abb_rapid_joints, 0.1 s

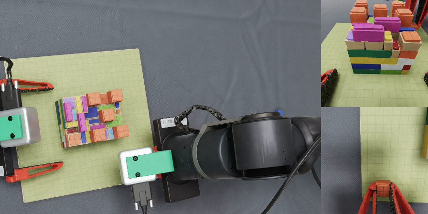R joints 11 149 -56 -30 -80 -2, 303 -86 18, -3 21 -98, 99 12 0, 14. L joints 4 139 -81 -53 17 100, 356 57 9, 10 -93 -34, -99 -11 0, 98. Camera 303 190 704, 10 -39 -91, -5 -92 39
T_ROB_R: MoveAbsJ [11.2,149.5,-55.7,-29.5,-80.0,-2.5], vmax, fine, tool0;
T_ROB_R: g_MoveTo 14.1;
T_ROB_L: MoveAbsJ [3.6,139.2,-81.1,-52.6,17.0,99.9], vmax, fine, tool0;
T_ROB_L: g_MoveTo 98.0;

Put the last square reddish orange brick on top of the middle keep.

T_ROB_R: MoveAbsJ [11.7,149.5,-55.5,-29.2,-80.0,-2.3], vmax, fine, tool0;
T_ROB_R: g_MoveTo 0.0;
T_ROB_L: MoveAbsJ [4.2,139.2,-81.3,-51.3,16.5,99.0], vmax, fine, tool0;
